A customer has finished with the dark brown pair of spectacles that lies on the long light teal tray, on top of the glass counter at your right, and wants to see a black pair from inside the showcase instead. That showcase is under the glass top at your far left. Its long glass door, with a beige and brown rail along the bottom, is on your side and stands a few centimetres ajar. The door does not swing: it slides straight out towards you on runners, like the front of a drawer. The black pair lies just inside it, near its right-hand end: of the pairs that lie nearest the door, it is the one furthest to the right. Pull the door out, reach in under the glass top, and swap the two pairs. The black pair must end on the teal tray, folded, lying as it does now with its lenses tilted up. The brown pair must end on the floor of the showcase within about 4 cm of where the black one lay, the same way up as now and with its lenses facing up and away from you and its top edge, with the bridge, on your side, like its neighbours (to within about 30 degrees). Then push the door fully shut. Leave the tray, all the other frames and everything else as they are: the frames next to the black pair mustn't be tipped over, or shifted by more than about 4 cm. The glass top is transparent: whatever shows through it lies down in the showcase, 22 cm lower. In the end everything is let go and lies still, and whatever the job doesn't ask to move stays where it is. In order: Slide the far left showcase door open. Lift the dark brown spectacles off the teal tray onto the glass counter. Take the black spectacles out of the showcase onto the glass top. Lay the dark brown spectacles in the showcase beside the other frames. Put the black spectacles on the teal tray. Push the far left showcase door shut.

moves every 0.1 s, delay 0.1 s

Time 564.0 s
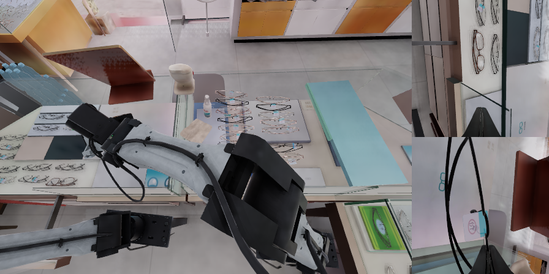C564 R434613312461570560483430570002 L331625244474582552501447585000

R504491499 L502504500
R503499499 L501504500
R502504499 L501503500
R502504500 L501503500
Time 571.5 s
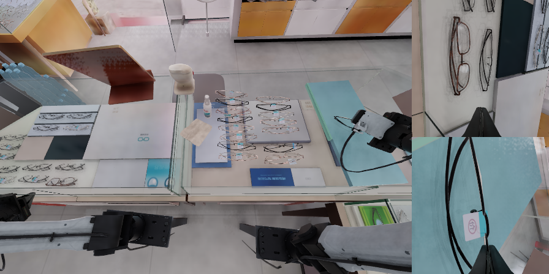C564 R626623318511569572535430562002 L329659268477574564493434575000

R508515505500498503500 L513498539509509499500
R507513506 L513498539509509499500
R507510506 L513498539509510499500
R505511506 L513497539509510499500
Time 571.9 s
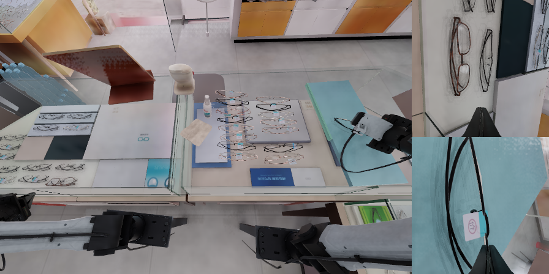C564 R628626318510569572535430562002 L329659268477574563493434575000

R504513506 L513497539509510499500
R503512505 L513497539509510499500
R501511504 L513498539509510499500
R501509504 L513497539509510499500
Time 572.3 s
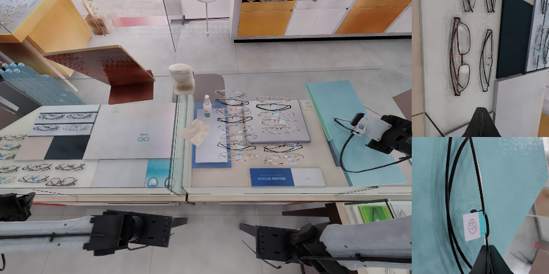C564 R629627318510569572534430562002 L329659268477574563493434575000

R500509504 L513497539509510499500
R500509503 L513497539509510499500
R501509503 L513497539509510499500
R500509503 L513497539509510499500
R500509503 L513497539509510499500
R500509503 L513497539509510499500
R500509503 L513497539509510499500
R500509503 L513497539509510499500
R501507503 L513497539509510499500
R502502503 L513497539509510499500
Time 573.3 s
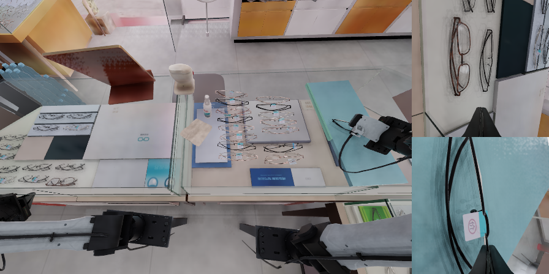C564 R629630319508569572535431563002 L329659268477574563493434575000

R502498503 L513497539509510499500
R502498502 L513498539509510499500
R502499502 L513497539509510499500
R502499502 L513497539509510499500
R502499502 L513497539509510499500
R502499502 L513497539509510499500
R502499502 L513497539509510499500
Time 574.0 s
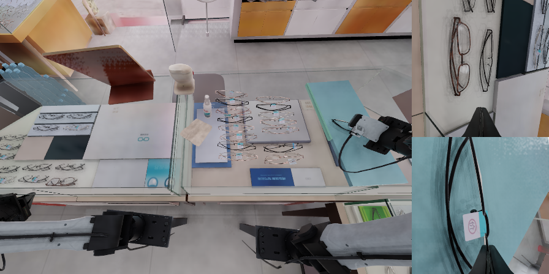C564 R629630319508569572535430563002 L329659268477574563493434575000

L513497539509510499500
L513497539509510499500
L513497539509510499500
L513497539509510499500
R500500500500500500519 L513497539509510499500
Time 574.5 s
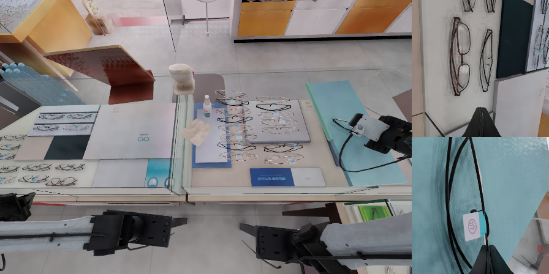C564 R629630319508569572535430562002 L329659268477574563493434575000

R500500500500500500519 L513497539509510499500
R500500500500500500511 L513497539509510499500
L513497539509510499500
L513497539509510499500
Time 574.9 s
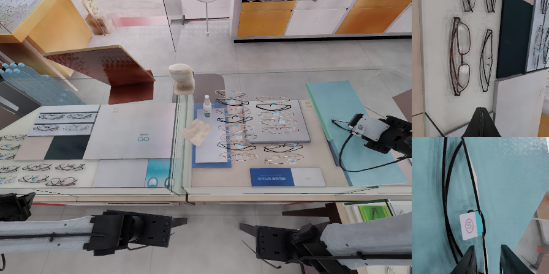C564 R629630319508568572535430562020 L329659268477574563493434575000

L513497539509510499500
R500498499 L512497534509510499500
R500495498 L512496529509510499500
R499489494 L511495518509510499500
R498483491 L509493506509509499500
R497471487 L504490494509508501500
R497459485503500497500 L497490482508507504500
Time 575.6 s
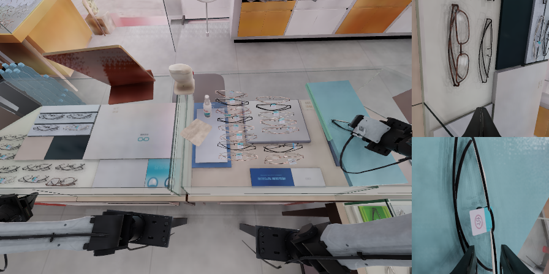C564 R629630317506571571538433564020 L332659268483573566493432573000

R499463490504499495500 L493493484506505505500
R497466491503499496500 L491497484504504506500
R494472489 L494501489503504504500
R494471488 L496503491503504502500
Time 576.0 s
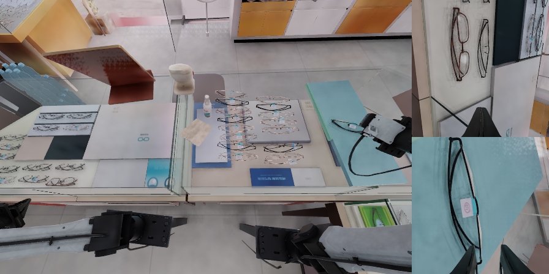C564 R628621313507570571537432563020 L332655262483570569496429571000

R497469491503499496500 L495504490503503502500
R497472493503499496500 L495505492502503502500
R497479495502499497500 L496505496502503502500
R497482495 L496505498502502502500
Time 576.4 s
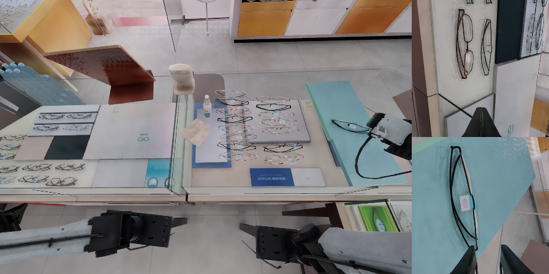C564 R627615310507569572536431563020 L332654258483570570497429570000

R496483496 L496505498503502502500
R496482495 L496505497503502501500
R497480495 L496505496503502501500
R497480495 L496506496502502501500
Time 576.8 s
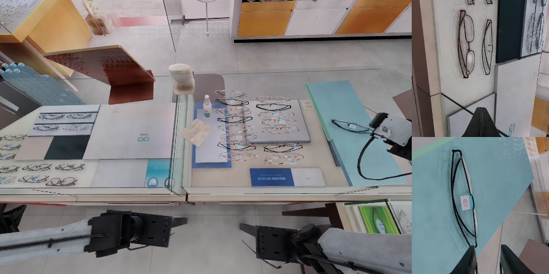C564 R626613309507569572536431563020 L331654256483570570498429570000

R498482496502500498500 L496506498502501501500
R498486498 L496506500502501501500
R498488498 L497506501
R497490498 L497507502
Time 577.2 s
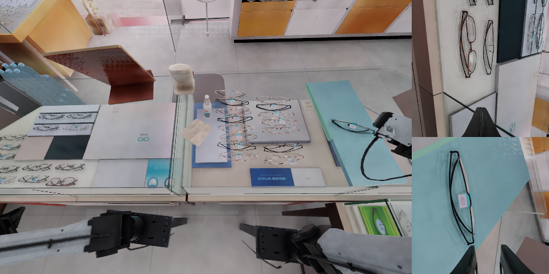C564 R626611308507569572536431563020 L331654255483570570498429570000

R498490498 L497507502
R498490498 L497507502
R498490498 L498507502
R497490499 L498506502
R497490499 L498507502
R498491499 L498507502
R498494499 L498507502
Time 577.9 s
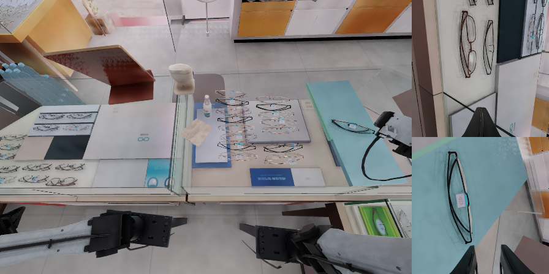C564 R626610308507568572536430562020 L331654255483570570498429570000

R498494499 L498507502
R498494499 L498506502
R498494499 L497505501
R498494499 L497502501
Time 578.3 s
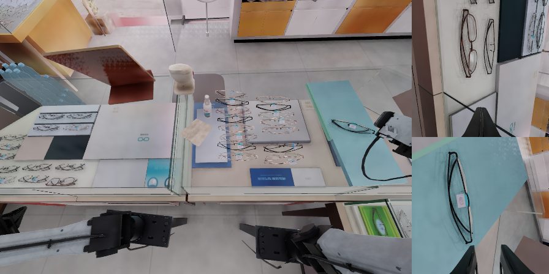C564 R626610307507569572536430562020 L332655255484569570498429570000

R498494499 L496500501
R498494499 L497500501
R499495500 L497500501
R499498500 L498501501
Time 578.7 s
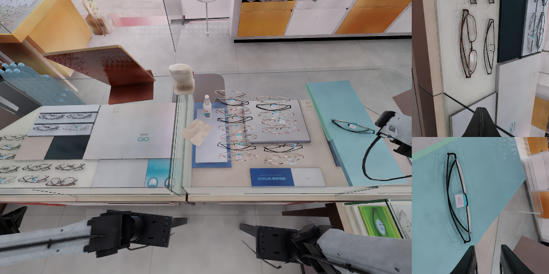C564 R626609307508568573535430562020 L331655255484569571498428570000

L498501501
L499501500
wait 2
L498501500
hold
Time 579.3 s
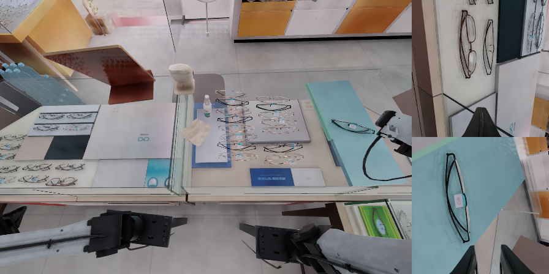C564 R626609307508568573535430562020 L331655256484569571499428569000

hold
hold
hold
hold
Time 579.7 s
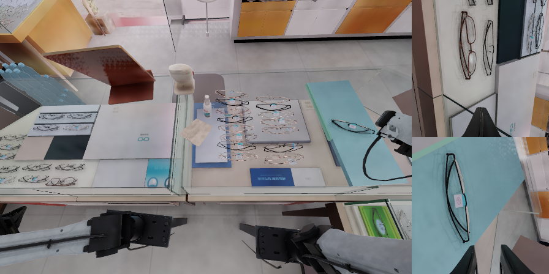C564 R626609307508568573535430562020 L331655256484569571499428569000

hold
hold
hold
hold
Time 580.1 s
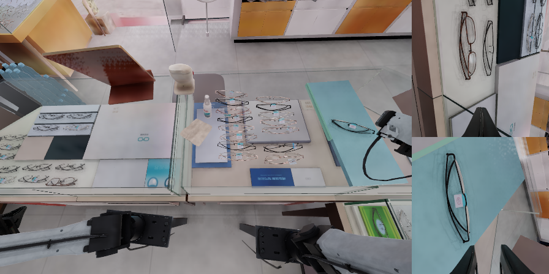C564 R626608307508568573535430562020 L331655256484568571499428569000

hold
hold
hold
hold
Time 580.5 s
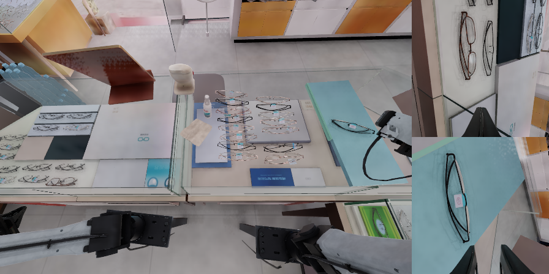C564 R626608307508568573535430562020 L331655256484568571499428569000

hold
hold
hold
hold
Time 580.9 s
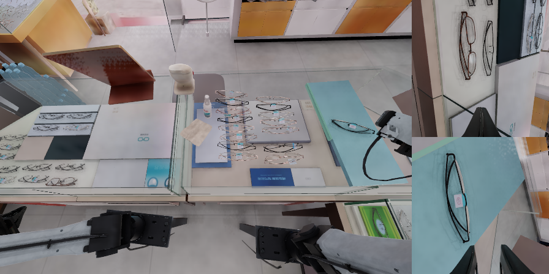C564 R626608307508568573535430562020 L331655256484568571499428569000

done
